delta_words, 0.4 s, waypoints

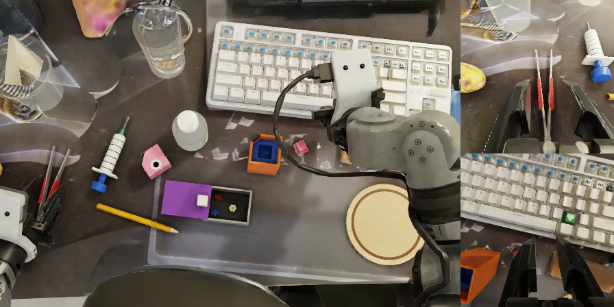R 145 662 215, -6 88 47, 99 1 12, 22. L -264 707 114, 19 50 84, 98 0 -22, 35. Camera 729, 0 97 23, 100 0 0

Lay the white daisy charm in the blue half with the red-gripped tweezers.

R left 31 down 8 near 30 ccw 13 close 1 L down 3 near 2 tipnear 1 open 2
